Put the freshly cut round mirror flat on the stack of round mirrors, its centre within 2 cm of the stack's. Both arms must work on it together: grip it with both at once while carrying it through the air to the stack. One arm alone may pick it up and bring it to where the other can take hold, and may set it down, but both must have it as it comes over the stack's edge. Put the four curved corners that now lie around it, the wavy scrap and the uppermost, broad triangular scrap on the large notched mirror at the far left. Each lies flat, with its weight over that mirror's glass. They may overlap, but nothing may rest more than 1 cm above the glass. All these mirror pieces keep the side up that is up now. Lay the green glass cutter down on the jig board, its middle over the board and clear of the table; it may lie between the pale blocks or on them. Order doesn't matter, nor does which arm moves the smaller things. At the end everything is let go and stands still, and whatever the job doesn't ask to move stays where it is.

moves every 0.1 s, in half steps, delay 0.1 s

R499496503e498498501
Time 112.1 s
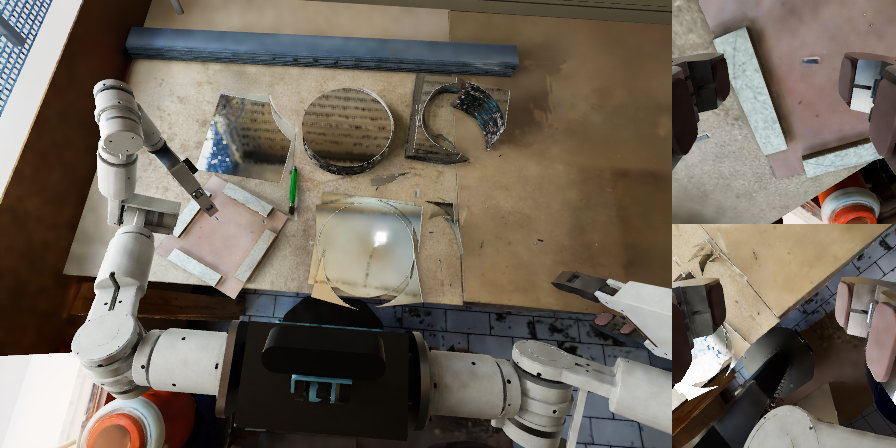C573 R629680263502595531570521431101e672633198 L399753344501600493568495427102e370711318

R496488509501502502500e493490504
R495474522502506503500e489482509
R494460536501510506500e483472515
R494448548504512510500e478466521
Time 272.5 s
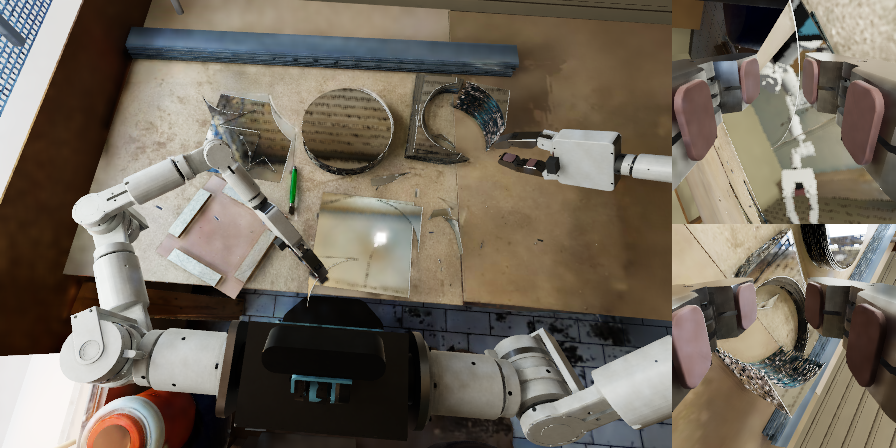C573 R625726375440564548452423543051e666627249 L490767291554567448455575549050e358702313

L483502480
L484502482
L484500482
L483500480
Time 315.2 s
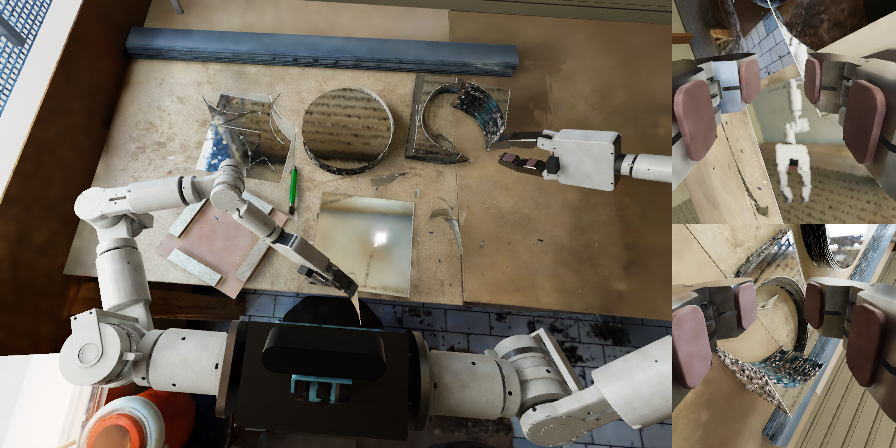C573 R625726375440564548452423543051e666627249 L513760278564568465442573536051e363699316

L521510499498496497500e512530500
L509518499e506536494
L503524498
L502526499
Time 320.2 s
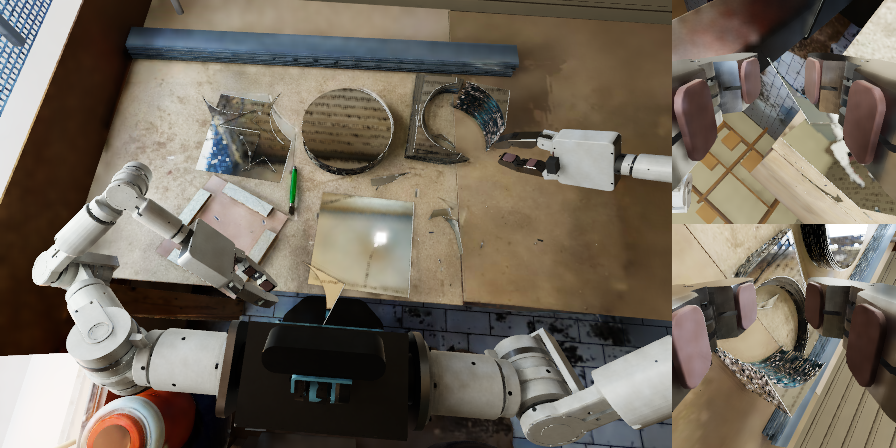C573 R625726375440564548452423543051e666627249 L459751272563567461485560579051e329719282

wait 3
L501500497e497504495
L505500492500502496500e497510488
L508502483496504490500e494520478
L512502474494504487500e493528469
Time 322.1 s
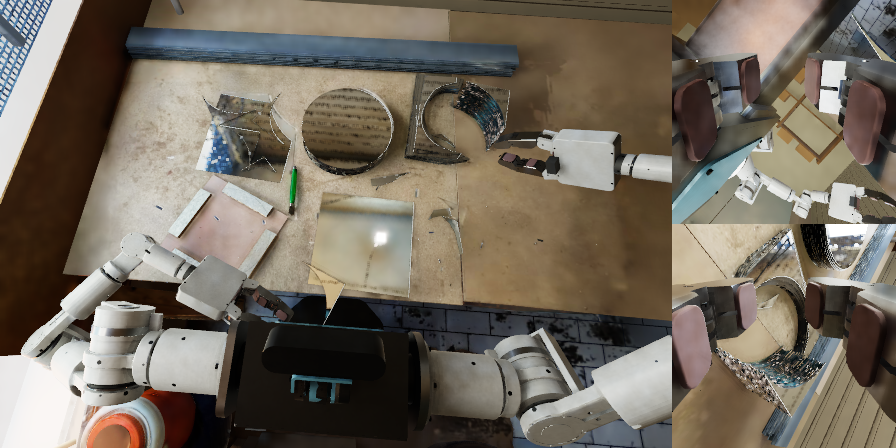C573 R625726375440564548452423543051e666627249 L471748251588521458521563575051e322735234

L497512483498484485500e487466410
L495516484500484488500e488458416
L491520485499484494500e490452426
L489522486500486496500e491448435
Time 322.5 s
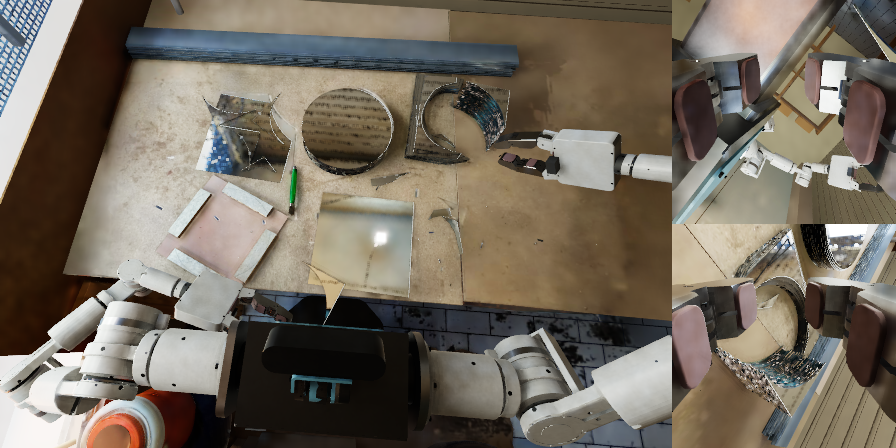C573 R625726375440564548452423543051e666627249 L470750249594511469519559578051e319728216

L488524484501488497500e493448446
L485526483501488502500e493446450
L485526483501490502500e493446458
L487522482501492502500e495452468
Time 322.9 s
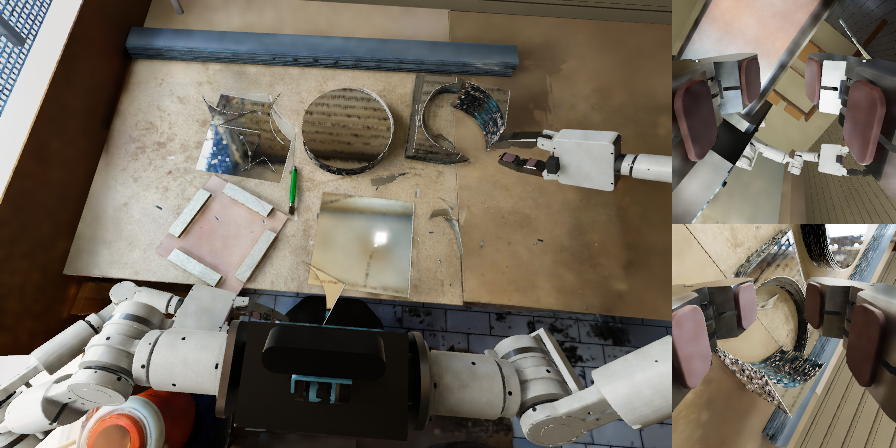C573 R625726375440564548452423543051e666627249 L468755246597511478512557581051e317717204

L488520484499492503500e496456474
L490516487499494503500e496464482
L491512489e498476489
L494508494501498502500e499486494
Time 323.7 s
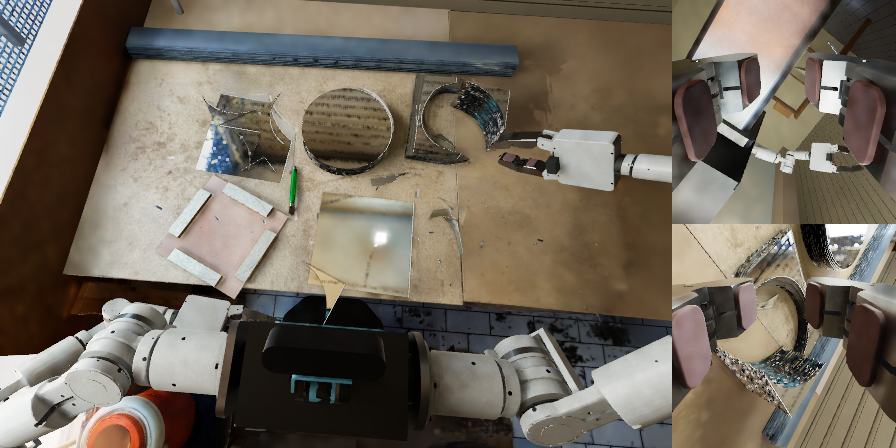C573 R625726375440564548452423543051e666627249 L464761243598513484506557582051e317707198

hold
L505502504497498499500e504506495
L518508515487488498500e516522476
L532518530476478496500e535538450
L546526537466470490500e556554431
L558530544458464488500e575560416
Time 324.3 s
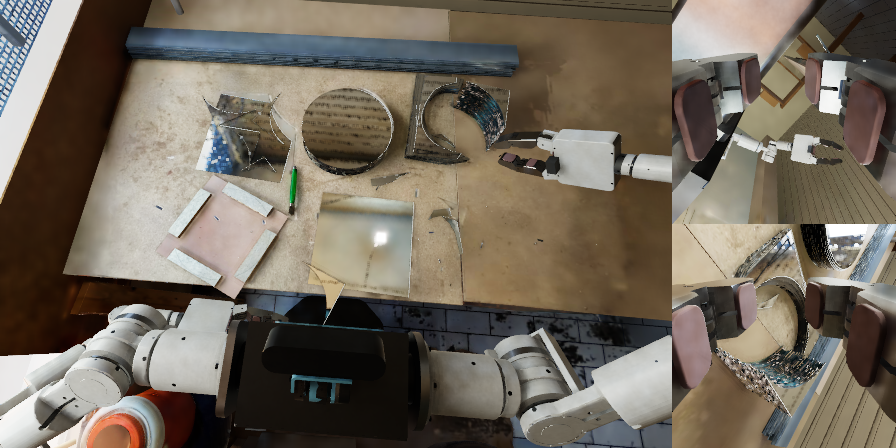C573 R625726375440564548452423543051e666627249 L469763248599510494498566575051e322713191

L565532549451460485500e594558408
L572530552447460483500e610552407
L577528549446462481500e620544413
L574524548450464479500e624532422
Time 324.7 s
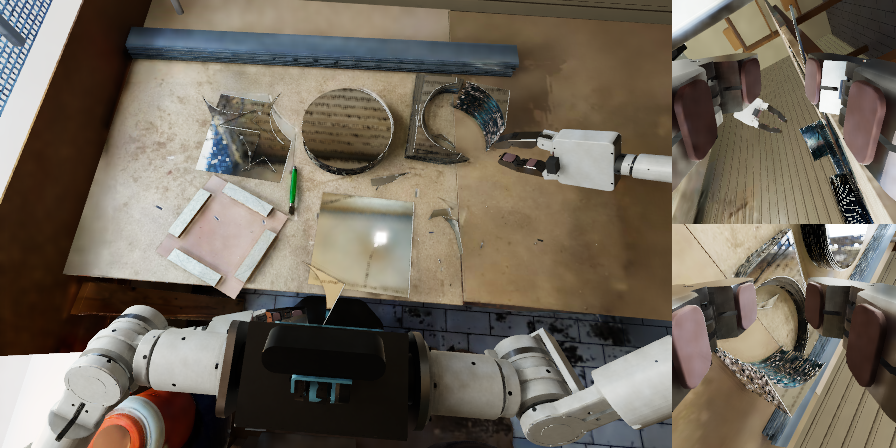C573 R625726375440564548452423543051e666627249 L483771259598502522489590542051e343724173

L569518544452468480500e620522436
L561510538461474482500e605512450
L547506530472482484500e581508467
L528504518482490490500e548504482
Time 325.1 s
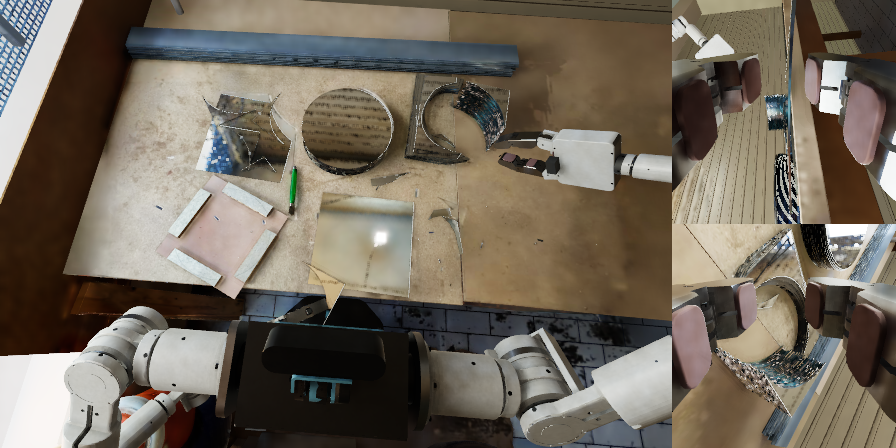C573 R625726375440564548452423543051e666627249 L497775267591499542497600509051e365729160

L510500505493496497500e516498492
hold
hold
hold
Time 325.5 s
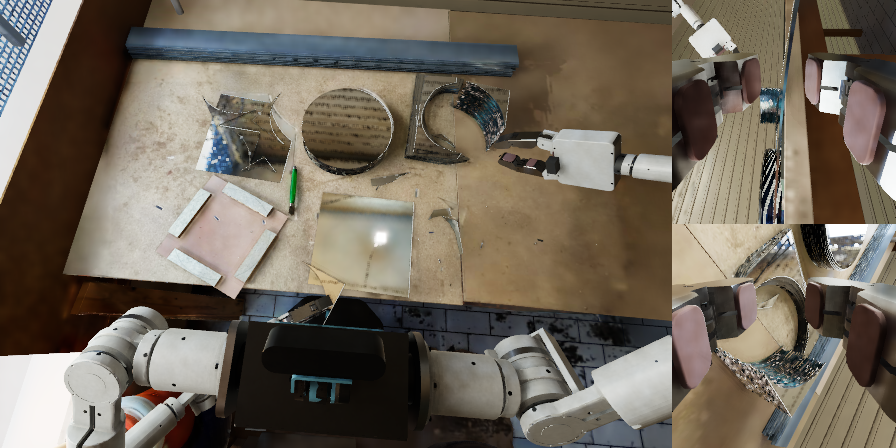C573 R625726375440564548452423543051e666627249 L500776269589499545500600503051e370729158

hold
L500500500500500500485
L500500500500500500485
L500500500500500500489
L500500500500500500489
hold
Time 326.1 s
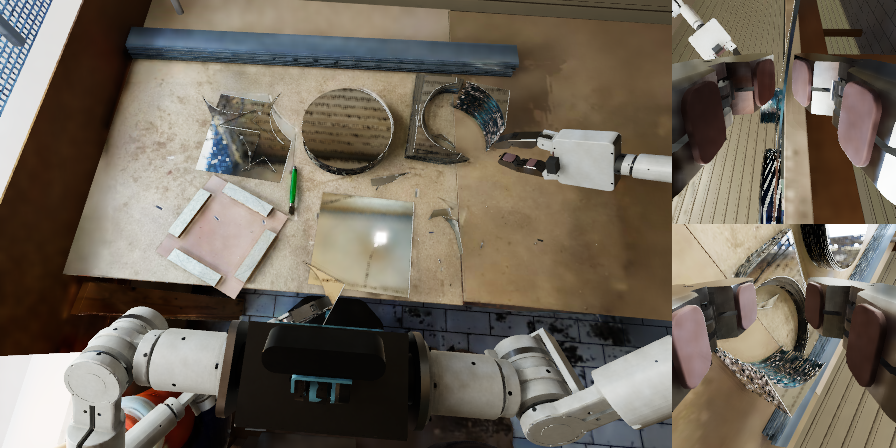C573 R625726375440564548452423543051e666627249 L500776269589499545500600503025e370729158

L500498500
L500498500500500500493
L500500500500500500493
Le513498494
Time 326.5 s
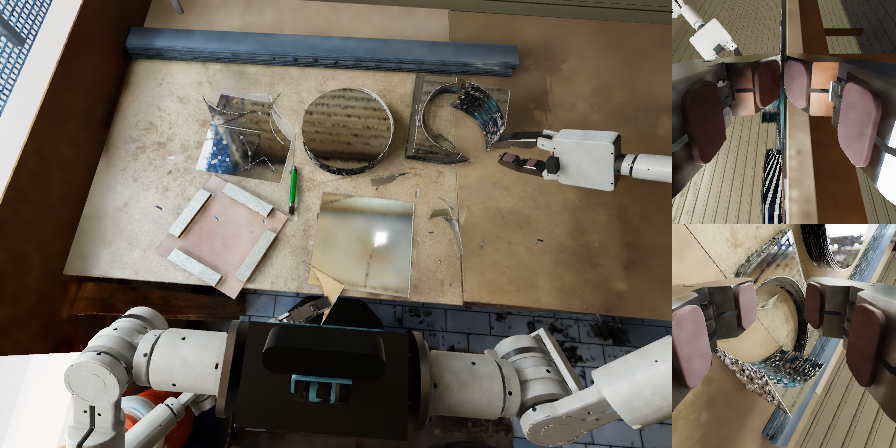C573 R625726375440564548452423543051e666627249 L500775269589499545500600503016e371729158

L500498500e515498493
hold
hold
L500492500
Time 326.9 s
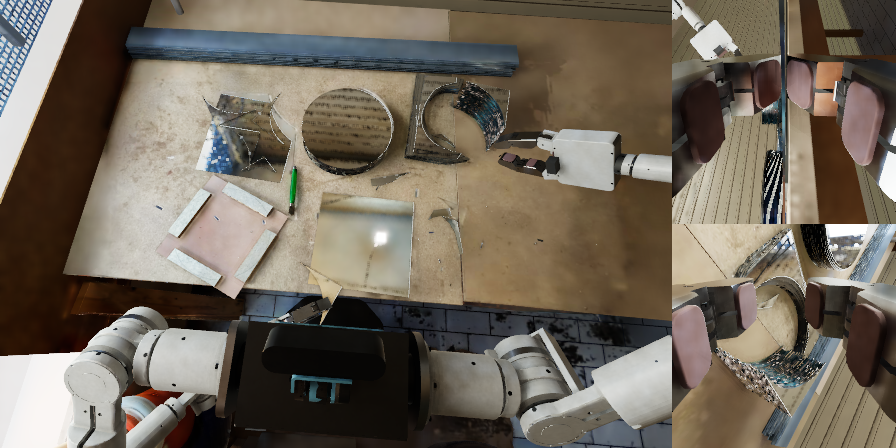C573 R625726375440564548452423543051e666627249 L500775268590499545500600503015e372729158

L500484500
L500472500
L499464498
L499462498
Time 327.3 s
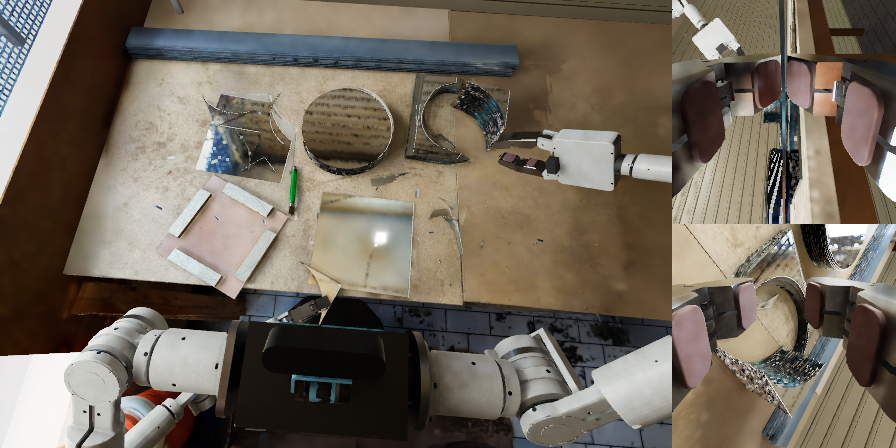C573 R625726375440564548452423543051e666627249 L500771269589499545500600503015e371727157

L500464500
L502480499e510486489
L501494497e514494492
hold
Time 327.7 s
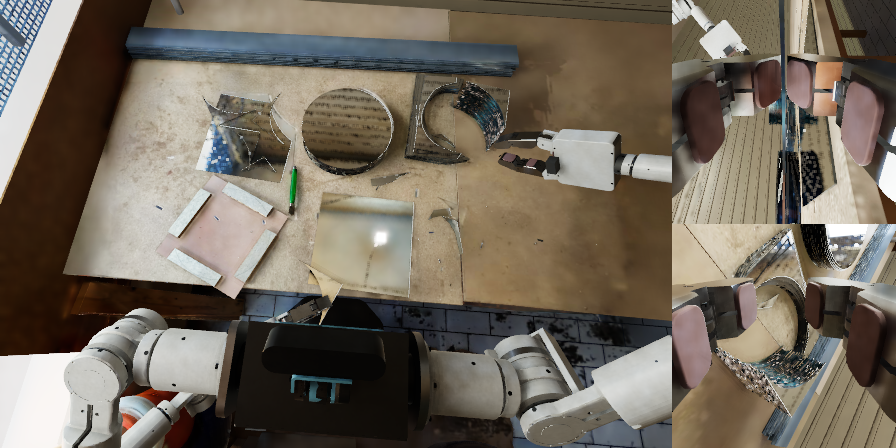C573 R625726375440564548452423543051e666627249 L500765268590498544500600503015e370723156

hold
hold
L487500498e491496501
L455494495498502497500e457486510
L414480494497506495500e419476524
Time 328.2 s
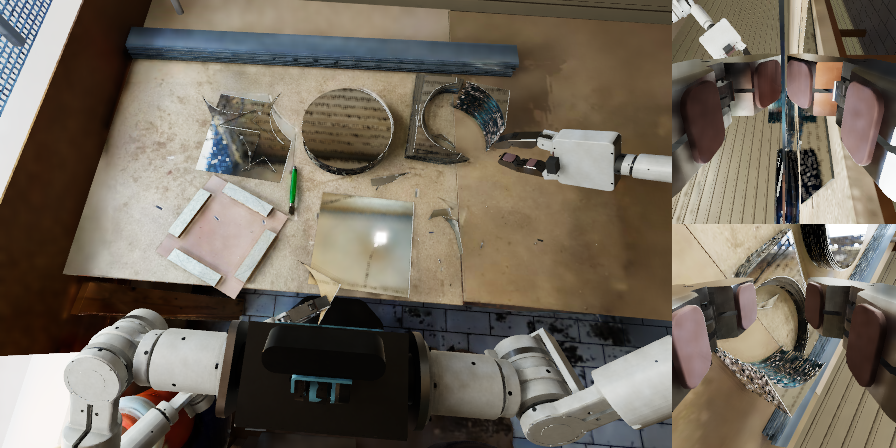C573 R625726375440564548452423543051e666627249 L497764268589498545501600502015e367722156

L383464501499508494500e389462537
L369446512501508490500e375452556
L370426525503508489500e373444568
L381412535503510489500e383438576
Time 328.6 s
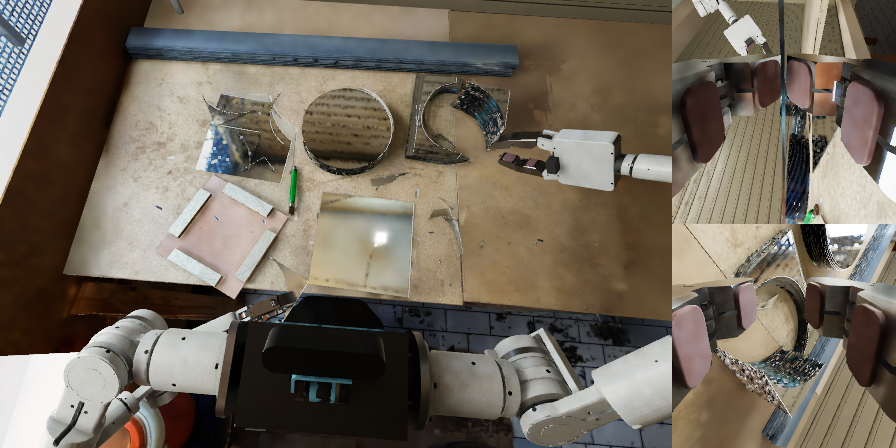C573 R625726375440564548452423543051e666627249 L472754271591492541509600501015e346714165

L404410538505508490500e403442576
L431424533505506492500e431452563
L462452518501506495500e461470540
L489482505e484490517
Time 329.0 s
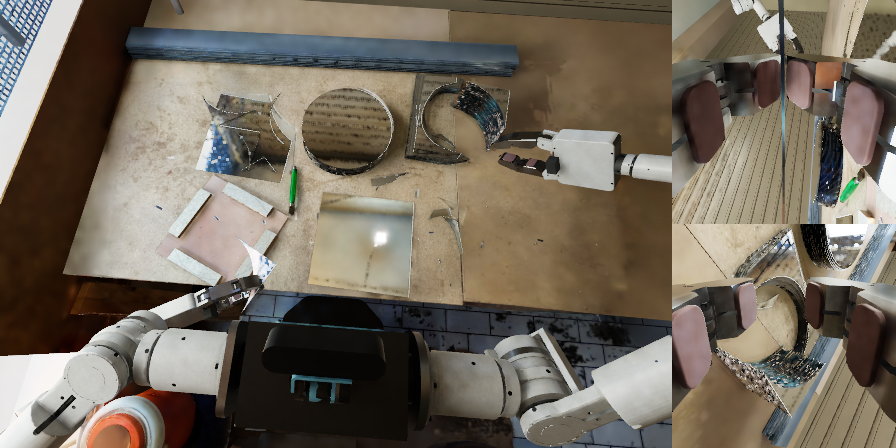C573 R625726375440564548452423543051e666627249 L453737279592484536516599503015e327703178

hold
hold
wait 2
L499500503e501498497
L493502511501496502500e498498501
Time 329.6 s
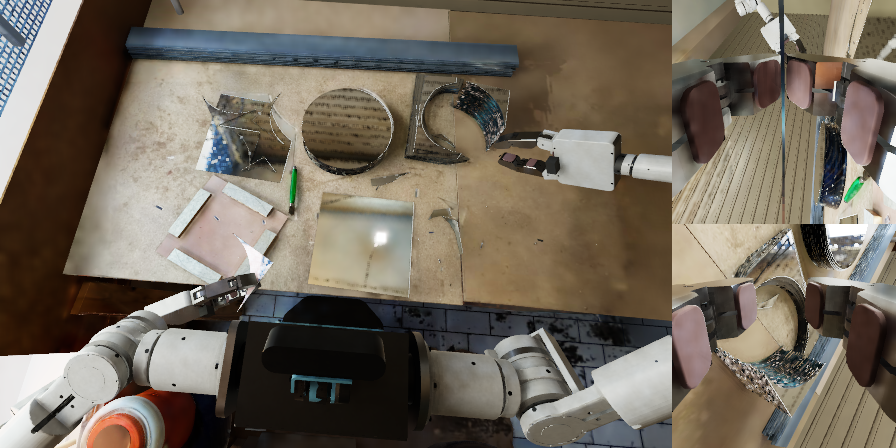C573 R625726375440564548452423543051e666627249 L452735279592483535516599503015e325701181

L482502525501494502500e494492506
L476506538499494503500e488492515
L469508552500490504500e485490518
L460508562501488506500e483486522
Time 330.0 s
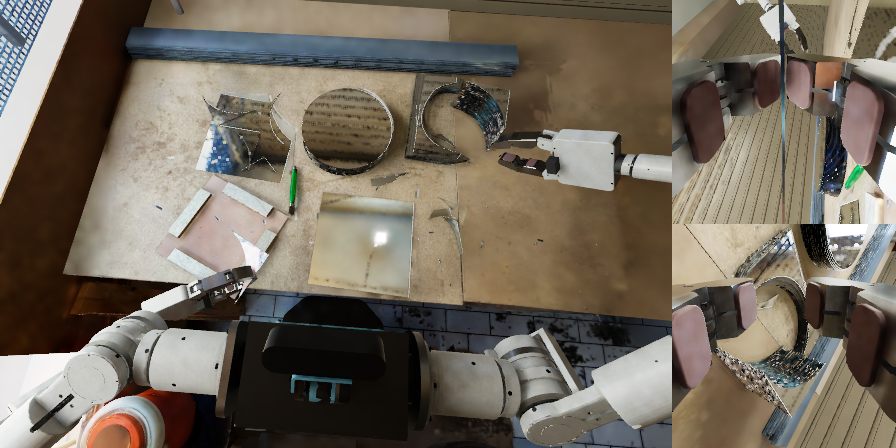C573 R625726375440564548452423543051e666627249 L448736286591484540515599504015e324700183

L454508570501488506500e481484526
L446510580500486507500e478482530
L441510588500484507500e476478533
L436510595501482509500e476476538
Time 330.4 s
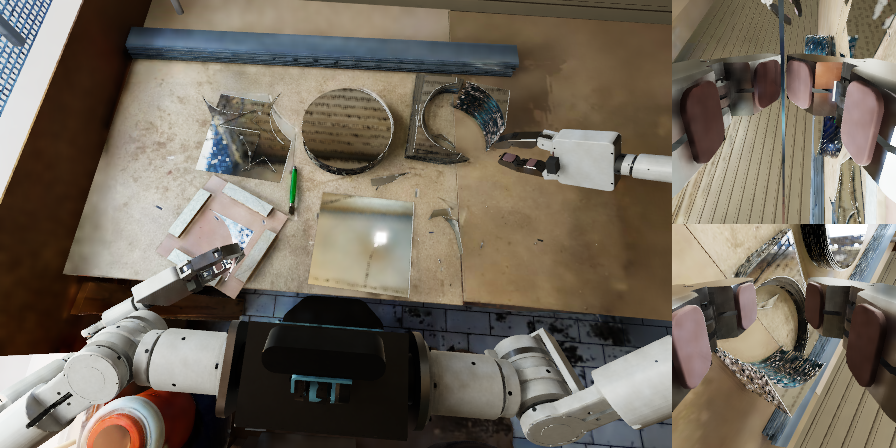C573 R625726375440564548452423543051e666627249 L436738303586489549510599506015e319697189

L431512601499482510500e476474541
L425512604499482510500e476472545
L425512607500480512500e476470550
L424512610498480513500e477468551
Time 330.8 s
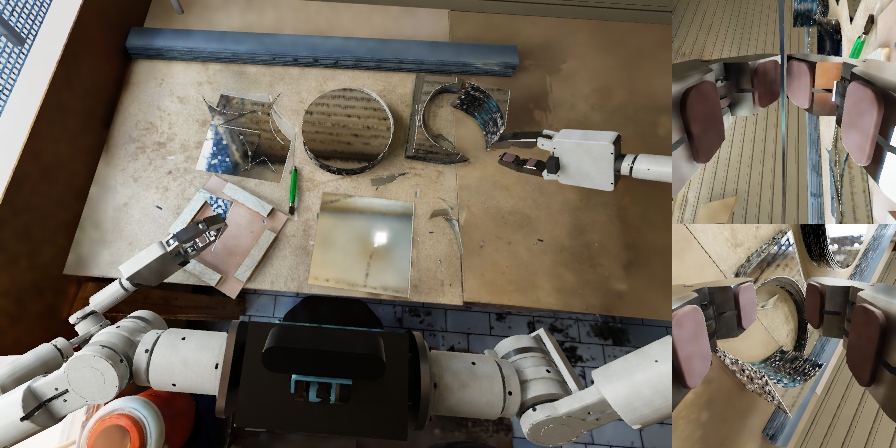C573 R625726375440564548452423543051e666627249 L420741326578495562501600506015e314691198

L422512611498480513500e480466555
L422510611498482513500e480466559
L425510607496482512500e483464560
L428508605496482512500e487460559
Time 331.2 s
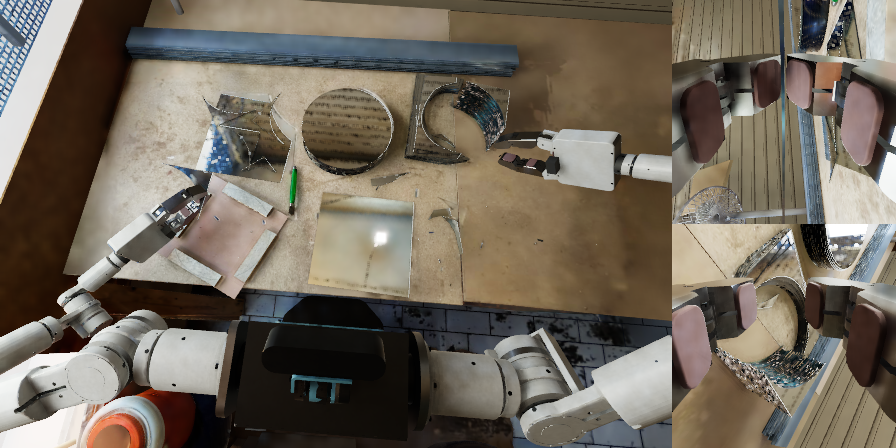C573 R625726375440564548452423543051e666627249 L402744350568504573491600503015e310684210

L434508599494484513500e489460563
L439508596494484513500e494458562
L447510589493486511500e495460564
L457510583490488511500e499460564
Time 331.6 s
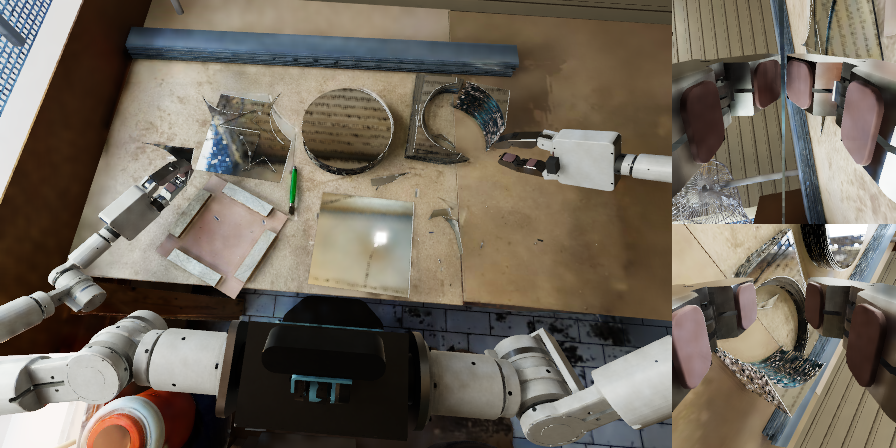C573 R625726375440564548452423543051e666627249 L387747372556514581481598496015e308675223

L464510579490488511500e504458563
L475510570491490508500e506460564
L485512560488492507500e510460562
L496512554488494507500e512462558
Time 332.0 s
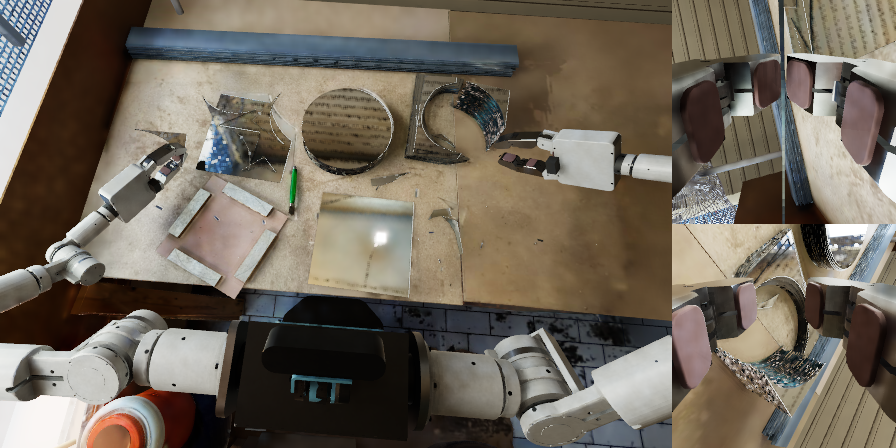C573 R625726375440564548452423543051e666627249 L378750388547525585475596486015e308667237

L504516545488494507500e516462561
L516514537488496507500e518462557
L526510531488498503500e519464554
L533510527488500503500e522466552
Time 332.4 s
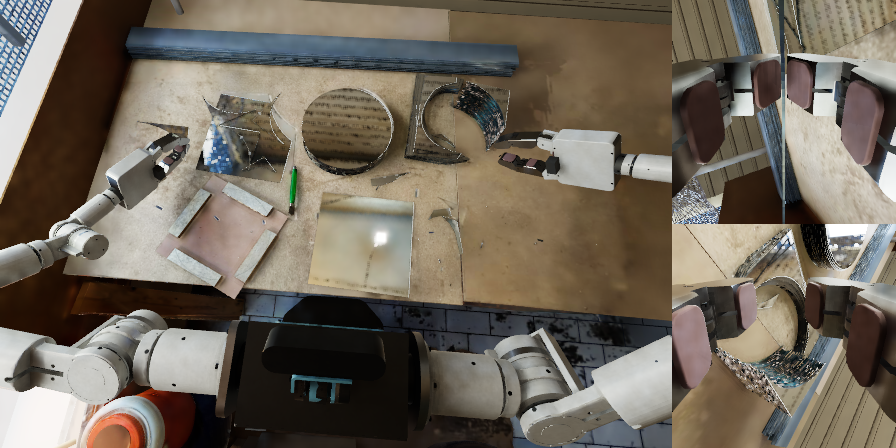C573 R625726375440564548452423543051e666627249 L379754397542535584471593475015e312659249

L539512518488502503500e523468549
L544512511487502501500e523470545
L548512506487502501500e525472541
L550508502488504500500e524474539
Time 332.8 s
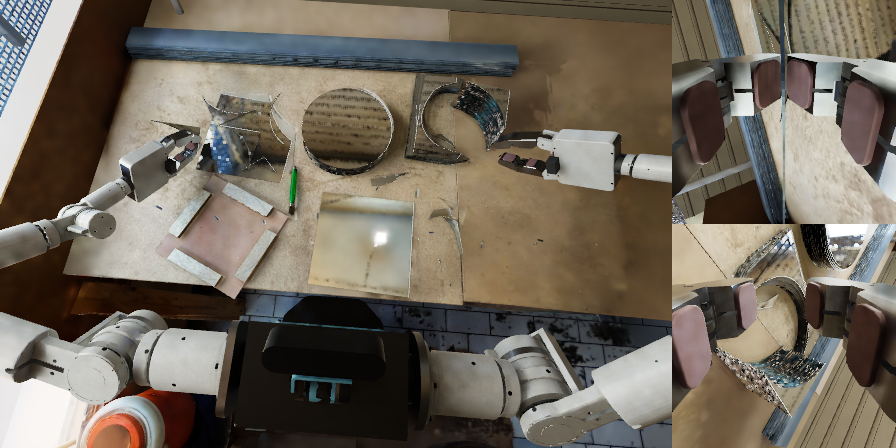C573 R625726375440564548452423543051e666627249 L388758400542545579470589466015e316652259

L552508496490504499500e524476535
L548508494491504501500e522480531
L547506492491504501500e518482526
L542504493493504500500e518486522
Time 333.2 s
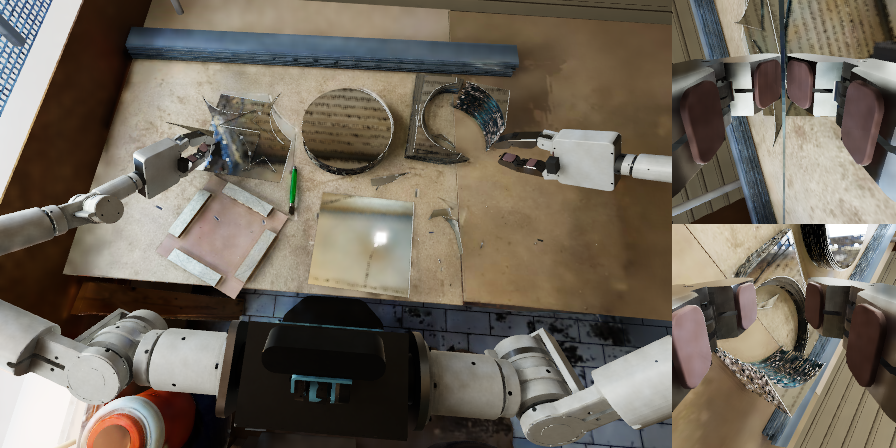C573 R625726375440564548452423543051e666627249 L398760399544551574469586460015e321647266

L536504494495504499500e514488519
L529504494495502499500e512490516
L522502494e509492511
L512500497e506496506
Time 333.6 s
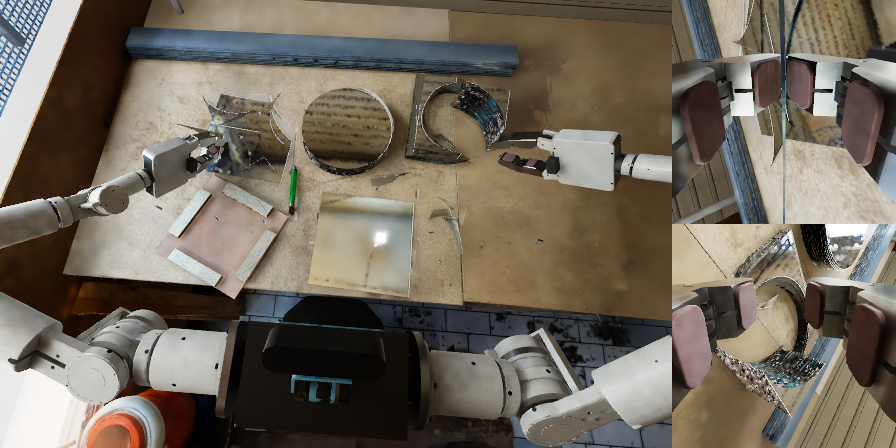C573 R625726375440564548452423543051e666627249 L405761398546554571468584457015e324644270

L504500500e501498502
hold
hold
hold
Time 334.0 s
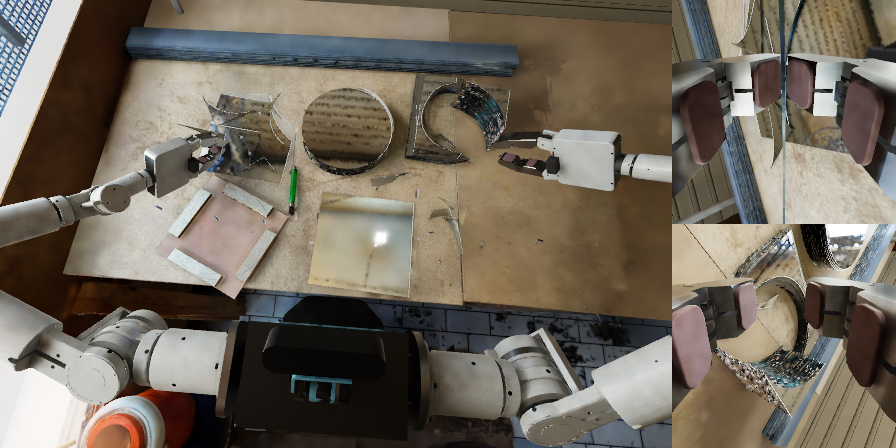C573 R625726375440564548452423543051e666627249 L406761398546554571468584456015e324644271

hold
L500512500e496510505
L500536500e494524518
L499544498e496526521
L500526496e499512510
L499506498
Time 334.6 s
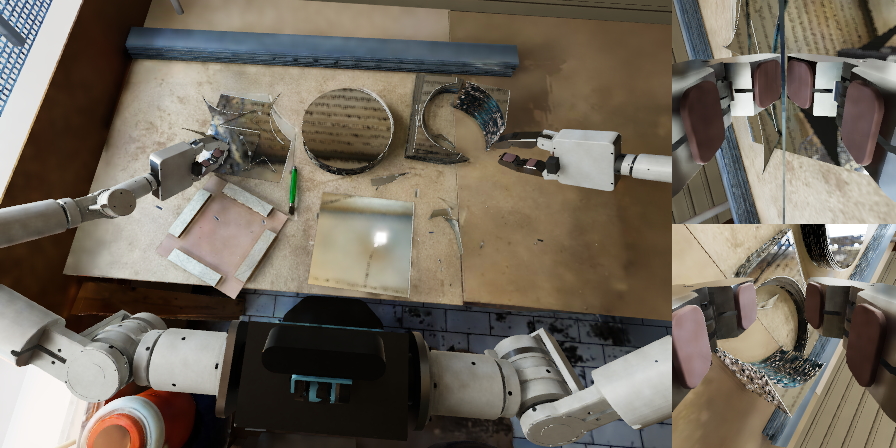C573 R625726375440564548452423543051e666627249 L407767397546554570468584457015e324648274

hold
hold
hold
L500498500500500500516
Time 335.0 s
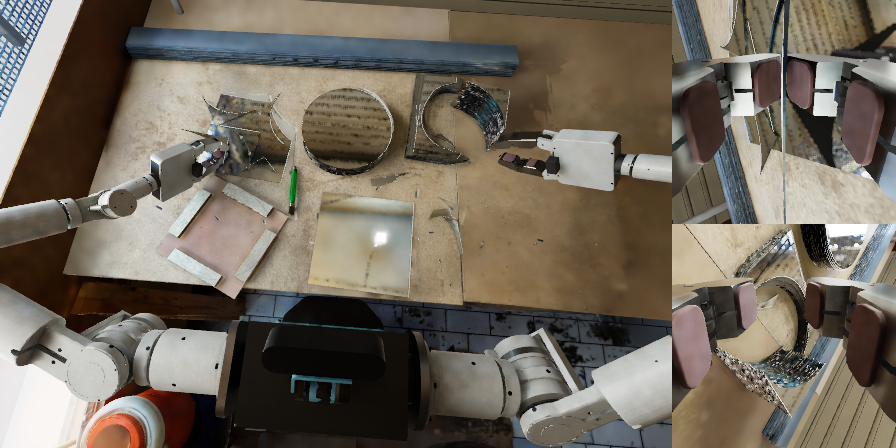C573 R625726375440564548452423543051e666627249 L407768397546554570468584456015e324648274

L500494500500500500516
L500488500500500500525
L500482500500500500524
L495488491495500503505
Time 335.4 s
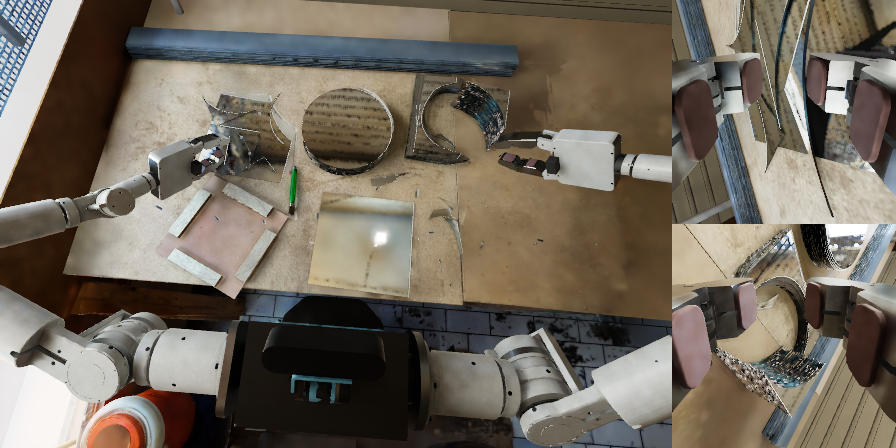C573 R625726375440564548452423543051e666627249 L407765398546553571468584457050e324646273

L487496482490502506500
L486496481488502507500
L484494482489500509500
L489494486494500506500
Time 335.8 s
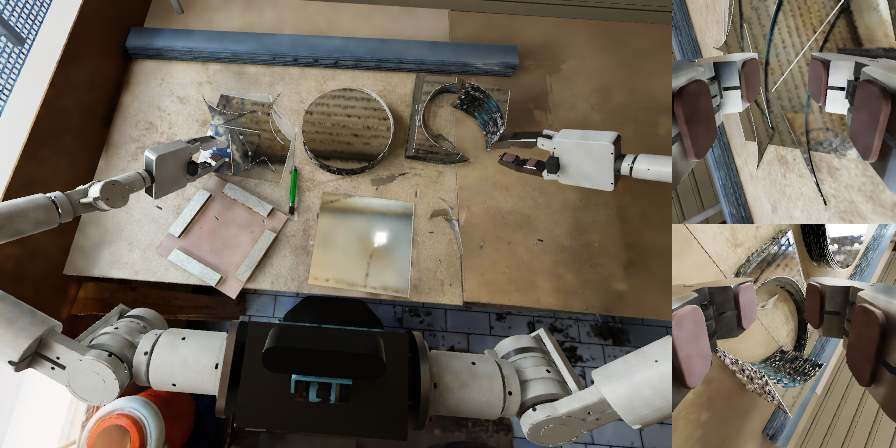C573 R625726375440564548452423543051e666627249 L404765393544561566464579450051e328639271

L489496486494500506500
L486498481488500507500
L486496481488500507500
L484496482491500508500
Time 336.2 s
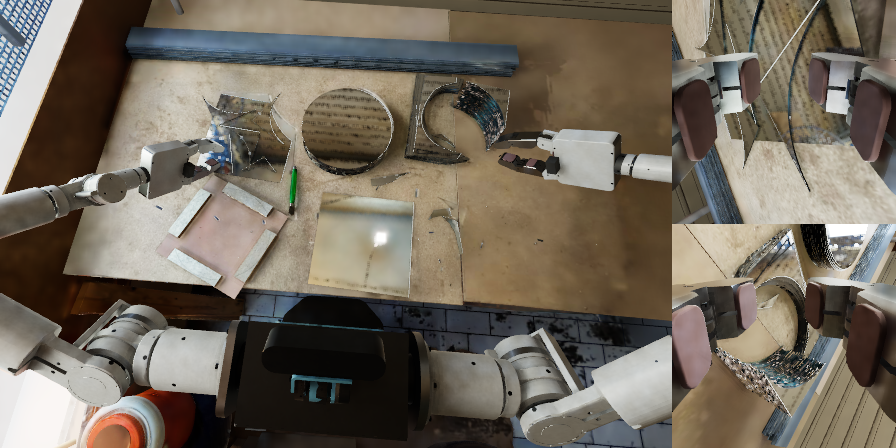C573 R625726375440564548452423543051e666627249 L402765389541568561461573445051e333632270

L488498484493500507500
L489496486493500507500
L486498481490500506500
L485498479488500507500
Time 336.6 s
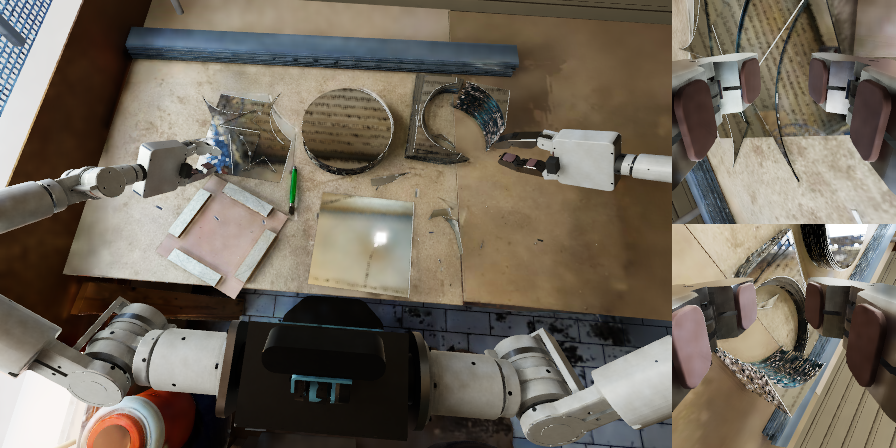C573 R625726375440564548452423543051e666627249 L399764385538574556457567440051e339625269

L483498480489500509500
L489496486493502507500
L489498486491502505500
L486500481490500506500
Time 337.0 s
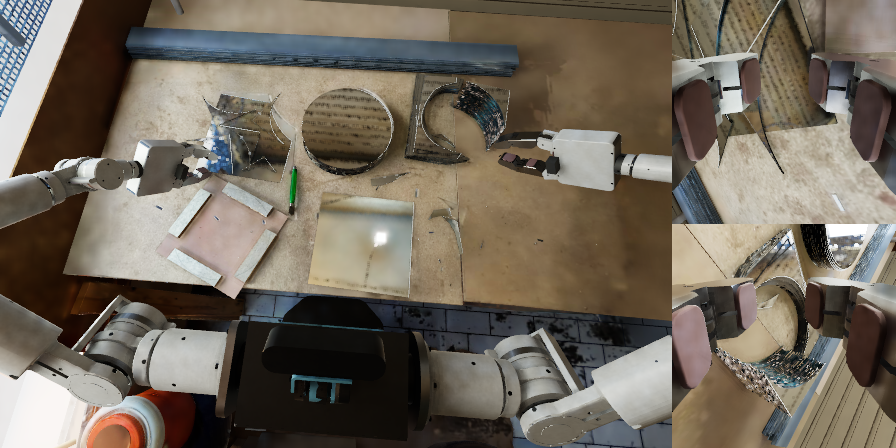C573 R625726375440564548452423543051e666627249 L396765380534580549453559434051e344621269

L485498479491500508500
L485498479489500509500
L489498486491500505500
L492456491
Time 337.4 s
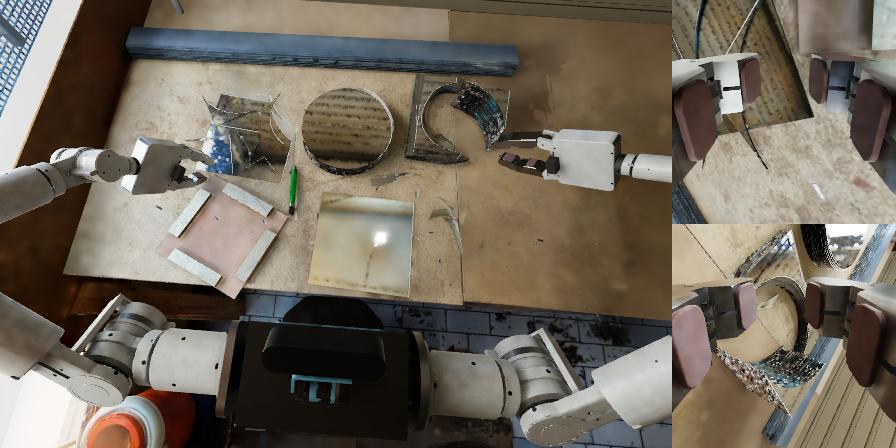C573 R625726375440564548452423543051e666627249 L393765376530586542450552430051e348617268

L492414491
L492398495
L493398493
L496440498
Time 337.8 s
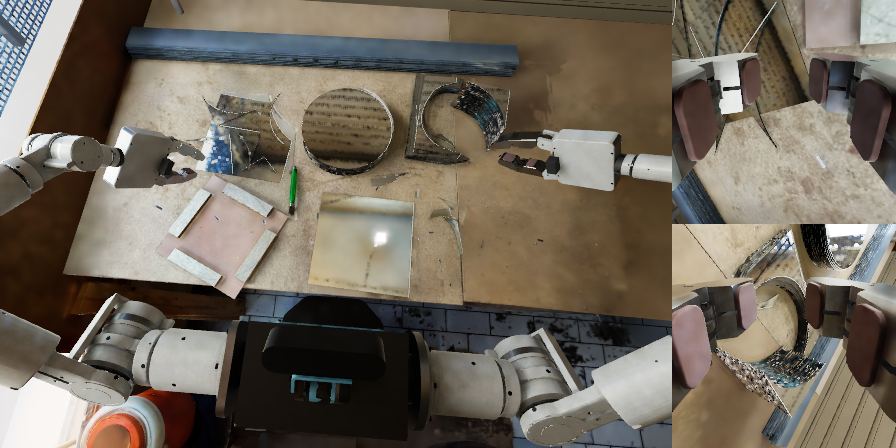C573 R625726375440564548452423543051e666627249 L391749373529587541450550429051e347614260

L500482504
hold
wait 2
R474502495499494498500e494496506
R408508476494478490500e472486524
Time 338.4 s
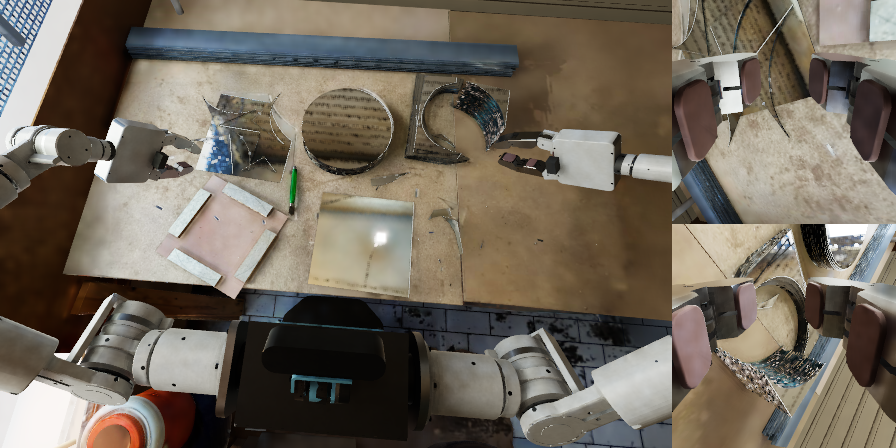C573 R624726375440564548451424542051e664626250 L391742374529586542450552430051e347613256

R339518451486460478500e443474549
R300528426483446468500e419468566
R295538407483440461500e401470572
R317544401487442456500e392474568
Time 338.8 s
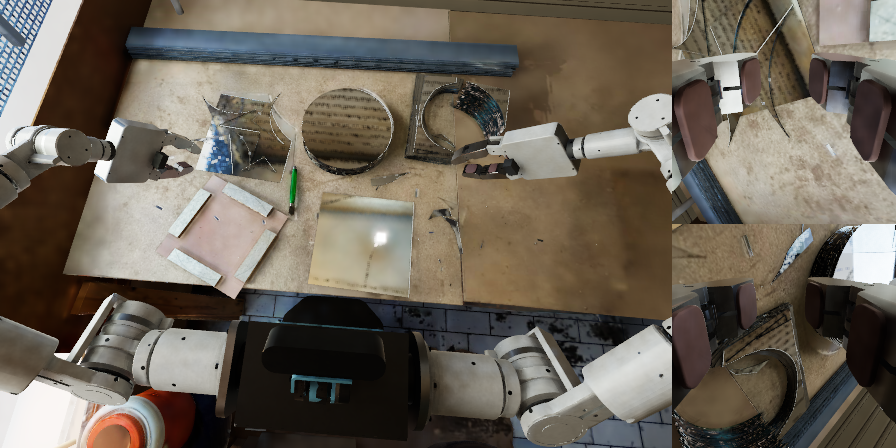C573 R590731363443580521426439530051e652621260 L391742374529586542450552430051e347613256

R350542409494446459500e396480556
R391532429499458468500e414488543
R436520457499476479500e447494525
R476508484500490493500e480500513
